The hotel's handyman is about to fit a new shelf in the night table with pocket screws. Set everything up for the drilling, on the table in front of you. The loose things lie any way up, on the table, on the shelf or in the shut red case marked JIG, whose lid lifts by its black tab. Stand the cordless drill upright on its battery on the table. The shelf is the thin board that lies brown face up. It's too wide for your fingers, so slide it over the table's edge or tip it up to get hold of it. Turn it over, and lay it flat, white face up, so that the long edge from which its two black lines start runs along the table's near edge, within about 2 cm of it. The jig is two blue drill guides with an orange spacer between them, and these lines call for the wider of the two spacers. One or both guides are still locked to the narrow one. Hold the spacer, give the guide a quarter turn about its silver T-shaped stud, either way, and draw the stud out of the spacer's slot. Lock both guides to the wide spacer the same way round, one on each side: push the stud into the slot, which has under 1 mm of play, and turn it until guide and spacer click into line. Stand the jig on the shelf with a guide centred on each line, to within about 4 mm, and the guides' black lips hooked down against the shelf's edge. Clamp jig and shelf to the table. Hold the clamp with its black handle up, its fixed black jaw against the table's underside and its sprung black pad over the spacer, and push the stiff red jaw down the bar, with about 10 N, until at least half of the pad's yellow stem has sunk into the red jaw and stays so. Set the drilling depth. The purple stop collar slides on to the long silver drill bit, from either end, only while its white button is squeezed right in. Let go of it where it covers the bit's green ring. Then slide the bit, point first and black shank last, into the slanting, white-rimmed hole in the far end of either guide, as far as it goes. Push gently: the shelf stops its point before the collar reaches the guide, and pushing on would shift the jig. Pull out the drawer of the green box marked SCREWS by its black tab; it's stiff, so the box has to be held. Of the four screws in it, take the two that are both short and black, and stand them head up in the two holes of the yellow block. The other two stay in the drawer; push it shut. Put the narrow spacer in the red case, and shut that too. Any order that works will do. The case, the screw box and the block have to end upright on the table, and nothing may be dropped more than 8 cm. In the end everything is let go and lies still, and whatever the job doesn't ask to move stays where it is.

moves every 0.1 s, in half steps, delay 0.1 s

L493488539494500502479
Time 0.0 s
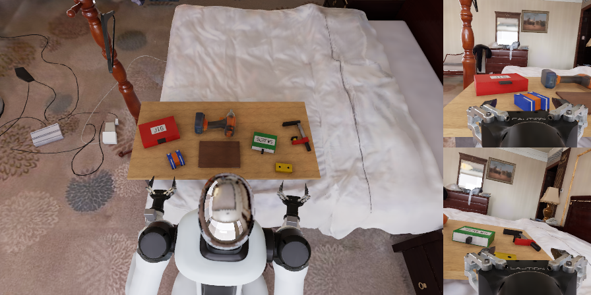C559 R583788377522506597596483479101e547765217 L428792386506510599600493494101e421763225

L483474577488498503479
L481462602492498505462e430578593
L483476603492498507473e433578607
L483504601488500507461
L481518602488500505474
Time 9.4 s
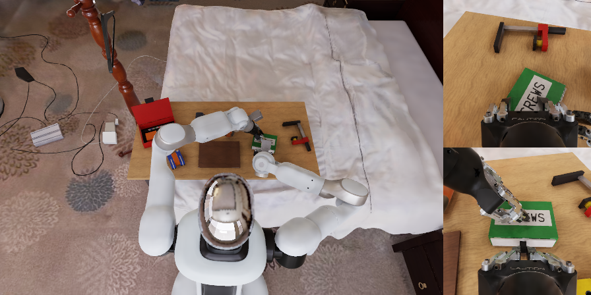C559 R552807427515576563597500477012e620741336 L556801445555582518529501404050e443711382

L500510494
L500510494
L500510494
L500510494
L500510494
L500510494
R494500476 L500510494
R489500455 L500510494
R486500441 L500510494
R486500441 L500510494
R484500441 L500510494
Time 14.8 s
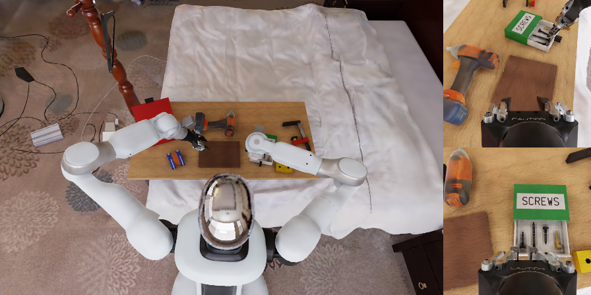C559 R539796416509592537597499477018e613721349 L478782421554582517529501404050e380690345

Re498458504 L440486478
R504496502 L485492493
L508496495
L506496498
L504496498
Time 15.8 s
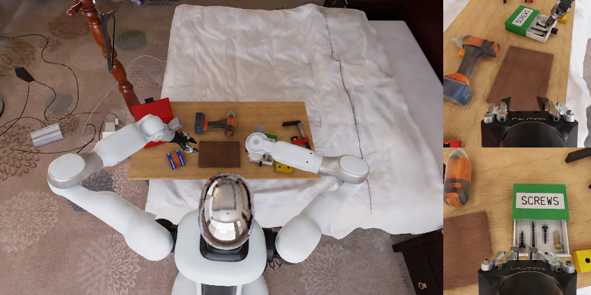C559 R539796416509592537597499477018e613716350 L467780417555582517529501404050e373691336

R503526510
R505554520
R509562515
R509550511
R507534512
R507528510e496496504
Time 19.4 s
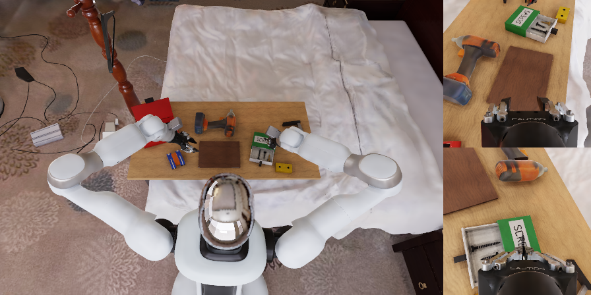C559 R557788433484583553542457580005e619682331 L468780417555582517529501404050e373691336

R528494494518446477496e504476470
R528496492520446477496
R525498490520448477496
R525500486522448476496
R523498484524448476496
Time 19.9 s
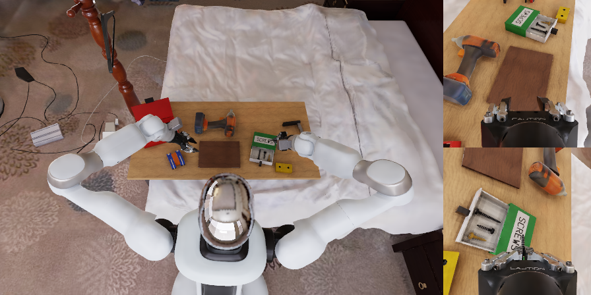C559 R563786432473577558489438578005e621679323 L468780417555582517529501404050e373691336

R525502482526450474496
R523502482526452474496e525522460
R522504476526452474496e529528458
R521504479528452476496
R520506477530454474496
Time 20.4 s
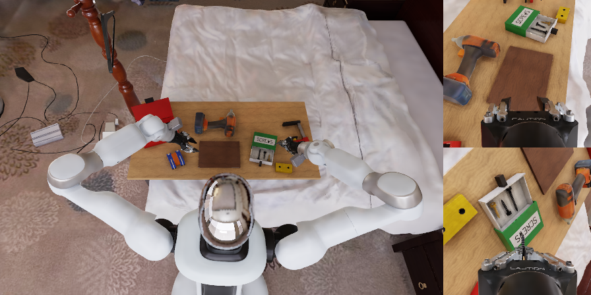C559 R569787428463570561443431545005e627682313 L468780417555582517529501404050e373691336

R524508474532456474496
R520510469532456474496
R520512467532458474496
R522512466534458472496e524544446
R524514464536460471496e526554440
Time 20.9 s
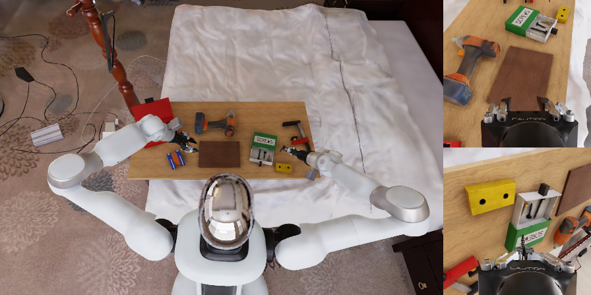C559 R574790420454562564417444494005e631688304 L468780417555582517529501404050e373691336

R521514460538462473496
R519518457538462473496
R519520455538464473496
R521522454538466471496
R519528455536464473496
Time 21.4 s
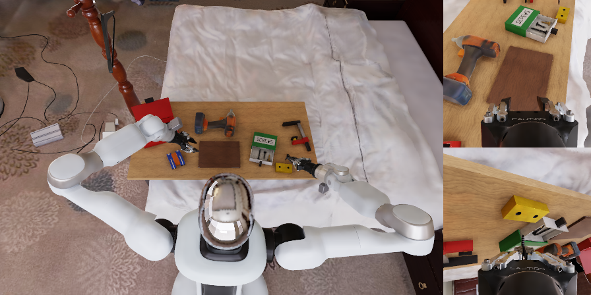C559 R579793411446552566416473453005e635696293 L468780417555582517529501404050e373691336

R512528467517476483496
R511518487500496496496e495492516
Re495488512
hold
hold
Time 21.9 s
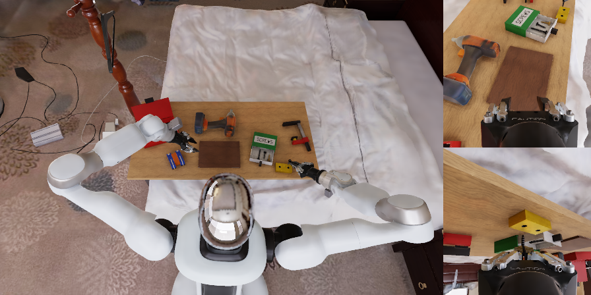C559 R581797406442548565422491438005e632689300 L468780417555582517529501404050e373691336

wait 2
R488492503487514519496
R478486505475528540496
R468482506471532546496
R468482506471532546496
R468480506471534546496
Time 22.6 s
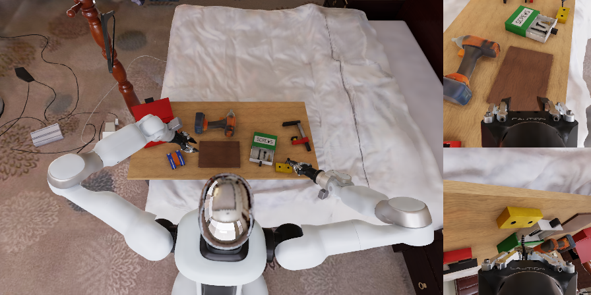C559 R579795407443546568418465455005e633691299 L468780417555582517529501404050e373691336

R468484506471534546496
R466490500469532546496e503508490
R466486502471532548496e507512483
R468480506471532548496
R468482506471532546496
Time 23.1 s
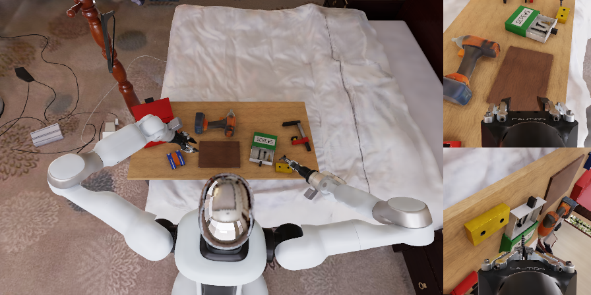C559 R572791410448541575437422499005e633690298 L468780417555582517529501404050e373691336

R466480506471532546496e500498498
R464478504471532548496e498492504
R464482502469532546496
R466484502469532546496
R464478506473532548496
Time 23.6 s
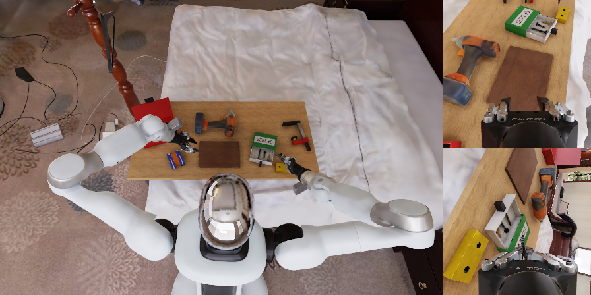C559 R566787412455542579480409537005e634692297 L468780417555582517529501404050e373691336

R464478506473532548496e506518494
R464478506471532548496e504518496
R464482504471532546496
R466480506471532546496
R464480504471532546496
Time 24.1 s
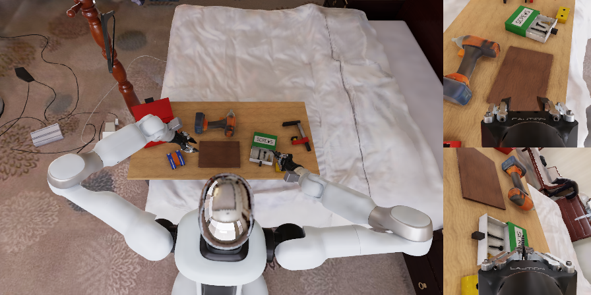C559 R560783414462545581528422556005e635698294 L468780417555582517529501404050e373691336

R466480506473532546496
R466482504471532548496
R468484506471532546496
R468482506471532544496
R482492499487506515496e500506504
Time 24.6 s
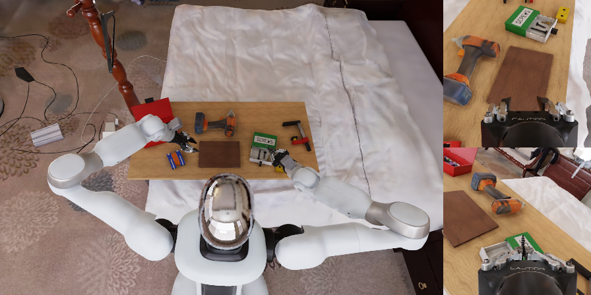C559 R554779416467551579573461556005e635700297 L468780417555582517529501404050e373691336

R498500494503482486496e507520480
R520514493512472469496
R526512492521464460496
R529516490523462458496
R530516492525464458496
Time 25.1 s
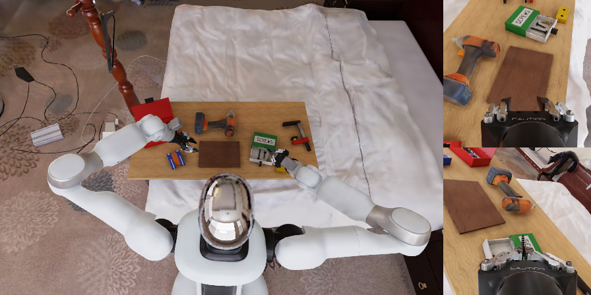C559 R553780414462554575558451565005e636703294 L468780417555582517529501404050e373691336

R530514492527464458496
R527516490525462458496
R528514494525464460496
R528512496527464458496e495544462
R528514492529464458496e494522470
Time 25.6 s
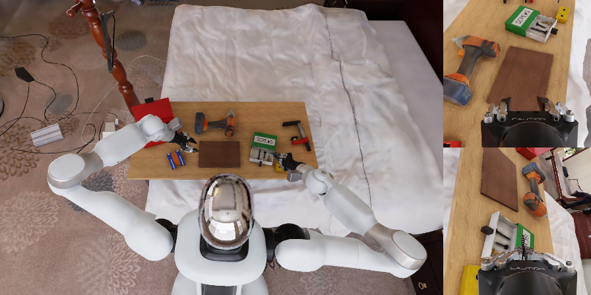C559 R560784411456552573502419559005e637721280 L468780417555582517529501404050e373691336

R527518488529464458496
R529520488527464460496
R529518490529464460496
R530516492531466460496
R527520490529466460496e497498488
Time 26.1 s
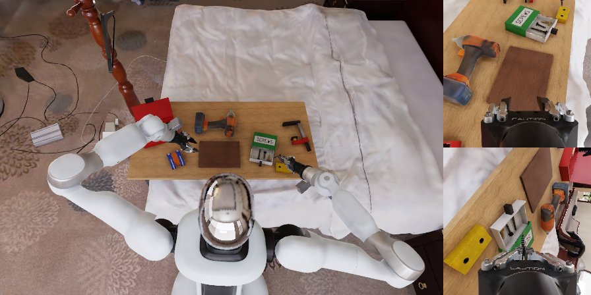C559 R566788409451550571453416527005e635726273 L468780417555582517529501404050e373691336

R527518490531464458496e499490492
R529520490531464458496
R529520488531466460496
R529518488531466460496
R529518490533466460496e502488500
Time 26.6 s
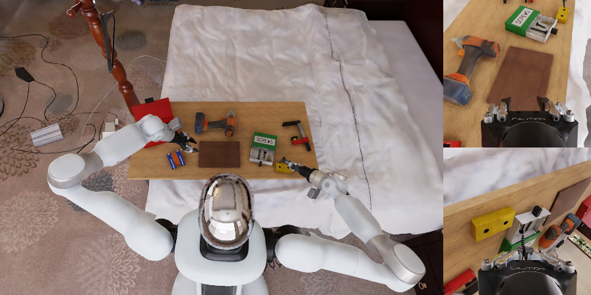C559 R572792406446549568423439482005e635726271 L468780417555582517529501404050e373691336

R530516492535466462496e502482504
R527520488533466462496
R529520490533466460496
R530518492535466460496
R527518490537466461496
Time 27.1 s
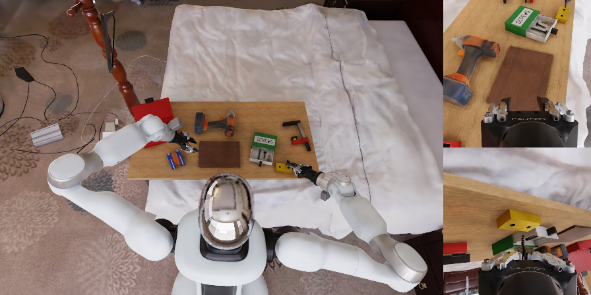C559 R579796404442547566420482442005e635724271 L468780417555582517529501404050e373691336

R518514493521480479496
R508510495502496494496e502490506
hold
hold
hold
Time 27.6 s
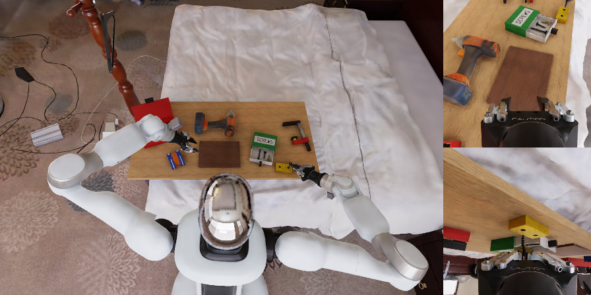C559 R582798402440547565427501432005e636722273 L468780417555582517529501404050e373691336

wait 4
R502504502
R502510502
R504520500
R504526498
R504526498
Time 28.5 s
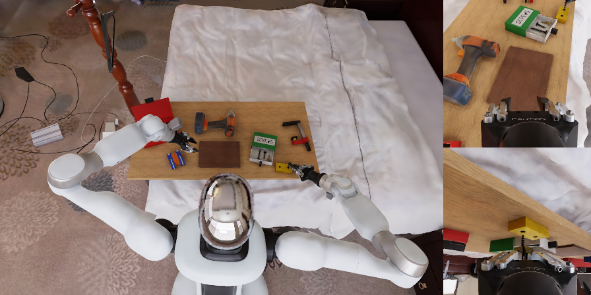C559 R581799403440547565427501432005e636721274 L468780417555582517529501404050e373691336

R504526498
R504516498
R504510498
R504504500500500500514
R504504498500500500513
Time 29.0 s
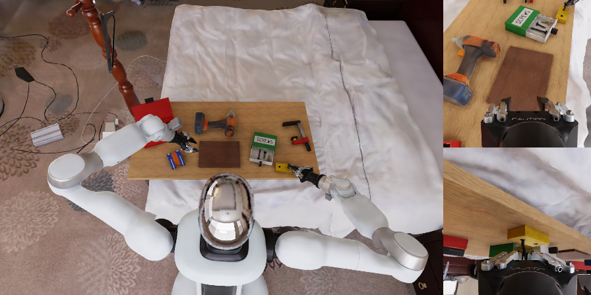C559 R582803403440547565427500432005e637719278 L468780417555582517529501404050e373691336

R504504498500500500511
R502504498
hold
hold
hold
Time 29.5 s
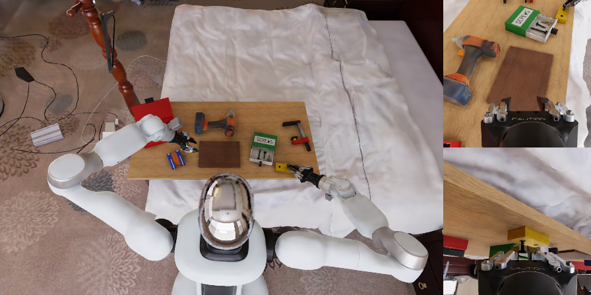C559 R582803403440547565427500432017e637718278 L468780417555582517529501404050e373691336

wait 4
R513478485496504500500
R526456470494506498500
R502434500484518497500
R474434530469526492500
R445438540463526490500e516464559
R441450542461528489500
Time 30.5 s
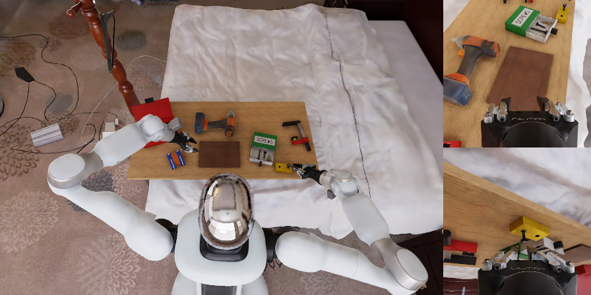C559 R584795402453562562416491446017e634723271 L468780417555582517529501404050e373691336

R440468538459526487500
R446476538459526487500
R451482539461526487500
R457486541461528487500
R459494545459530485505
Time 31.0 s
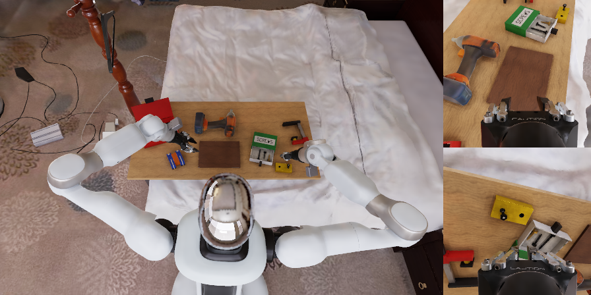C559 R571790411475587543404483477017e634703304 L468780417555582517529501404050e373691336

R459498549457530485505
R459508551457532485505
R463516553457534485500e362426652
R463526553457534485500e351458642
R468530554457534485500
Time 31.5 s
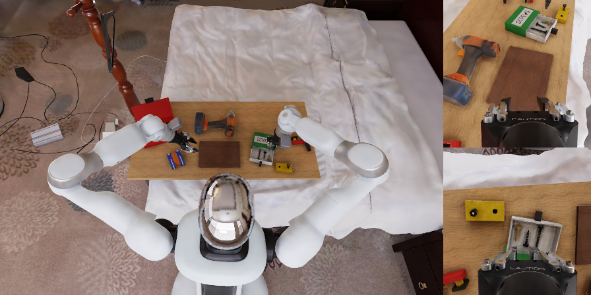C559 R559791419491599511401490508022e612682341 L468780417555582517529501404050e373691336

R484522537475520492500
R502510524496506496500
R504498506
hold
hold
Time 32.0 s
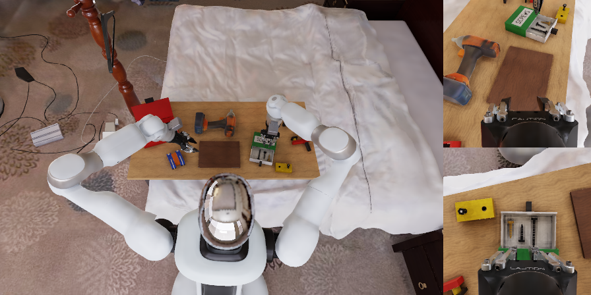C559 R555795426498600493403500524022e594685358 L468780417555582517529501404050e373691336

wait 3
R500528500
R502556498
R501564492
R501548492e513540507
R502534496e512534505
R498530496
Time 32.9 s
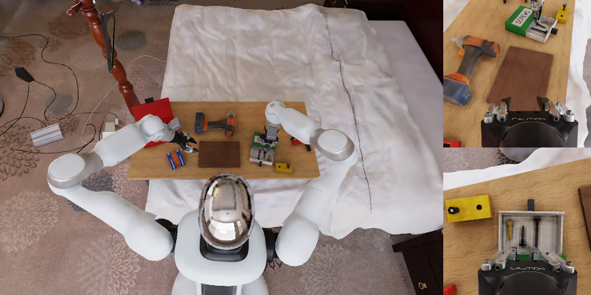C559 R555806426498600494403500523022e595690359 L468780417555582517529501404050e373691336

R498520498
R500512500
R500506502500500500478
R500504502500500500478
R500502500500500500486
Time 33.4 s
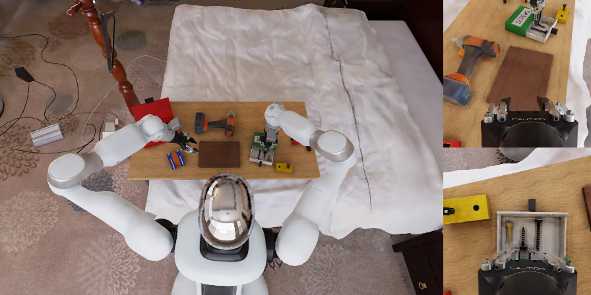C559 R555809425498600493403500524014e596693359 L468780417555582517529501404050e373691336

R500502500500500500487
R498502500500500500487
R498502500500500500487
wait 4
R500470498
R502440498
R510424497518500495490
R517430489534502492490
R514442467545500489490e586472412
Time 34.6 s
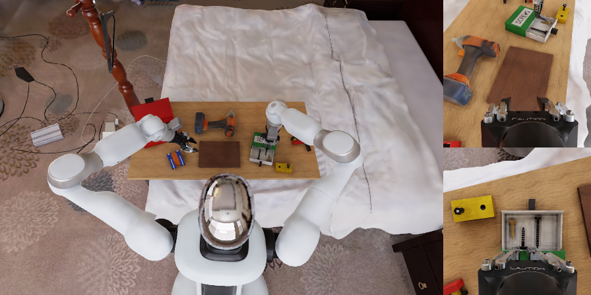C559 R557801426500600498403501525014e598688356 L468780417555582517529501404050e373691336

R513452461553498486490e588490408
R509466449553496486490
R509472449553498486490
R513484449553500484490
R515490449553500484490
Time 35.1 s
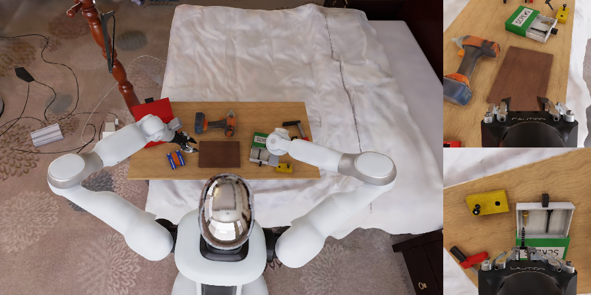C559 R563788420515586550404501528014e617686335 L468780417555582517529501404050e373691336

R514500447549498485490e525538484
R515510449545500487490e513546507
R513522453535502490490
R511524459529500490490
R510520467527500490490e496560532
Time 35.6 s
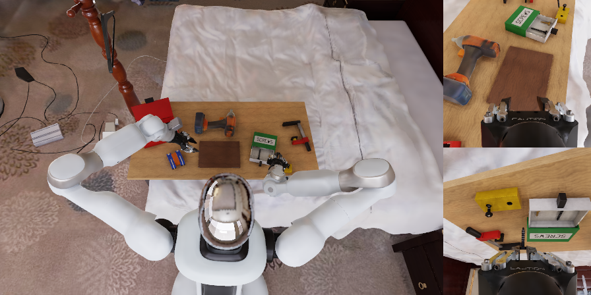C559 R568786412525553581404500529014e621695334 L468780417555582517529501404050e373691336

R514524469523502490490e504578524
R514524473518504495490
R511520483516502495490
R519518485516506497490e565696357
R529518482516508495490e536658375
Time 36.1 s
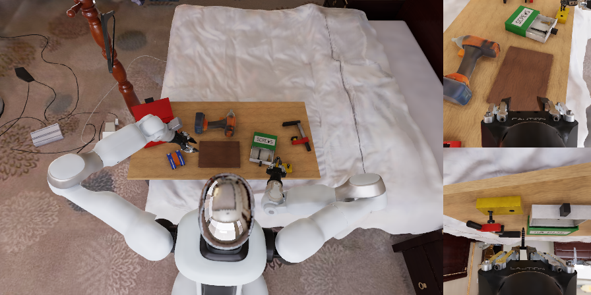C559 R567789408524535590403500526014e626717332 L468780417555582517529501404050e373691336

R533518482516508493490e516610405
R527520482514506495490
R517516487514504495490
R513514489514504495490e495552456
R510514493506504498490
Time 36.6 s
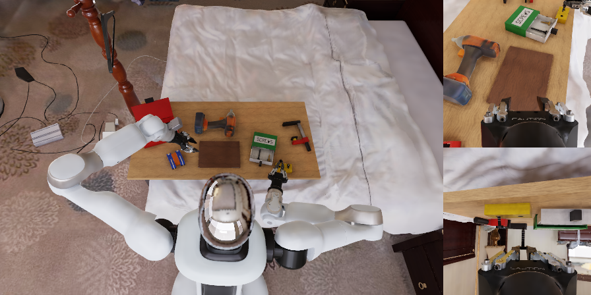C559 R571791405529519594404500529014e630743312 L468780417555582517529501404050e373691336

R508510497
R504498502
hold
hold
R502496502
R502496502
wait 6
R500510498
R500520498
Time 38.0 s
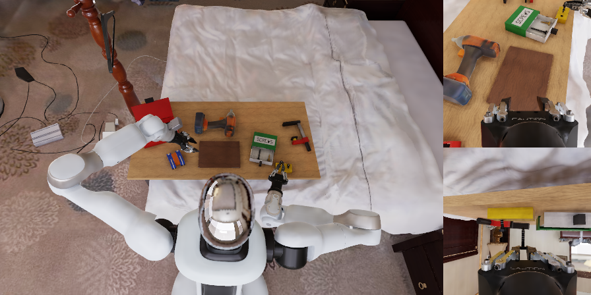C559 R572793404530517594405500531014e629747308 L468780417555582517529501404050e373691336

R500528498
R498528498e494530472
R498526498e494534466
R502528496
R500518498
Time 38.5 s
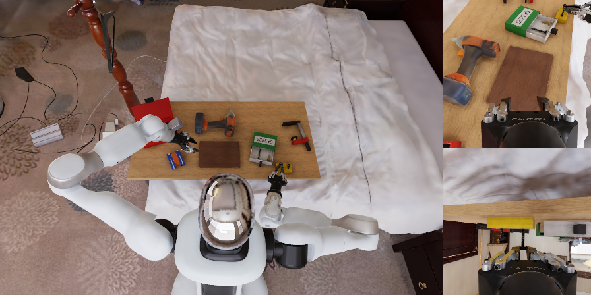C559 R572798404530517594405500531014e628751305 L468780417555582517529501404050e373691336

R498508498
R498504498500498500514
R498504498500498500513
R500504498500500500511
R500506498
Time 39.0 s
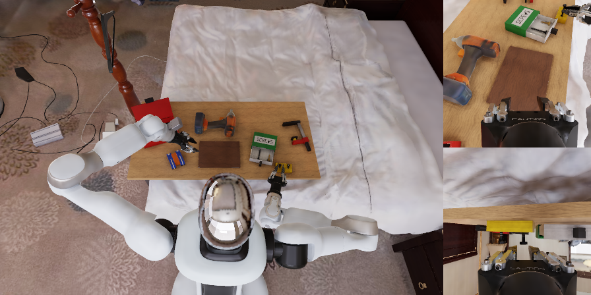C559 R572799404530517594405500530024e628752305 L468780417555582517529501404050e373691336

R498504500
hold
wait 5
R491486479498498500500 L541512491502488496500
R481472457494496500500 L581522484504476494500
R477456492478488501505 L608530463503476492500
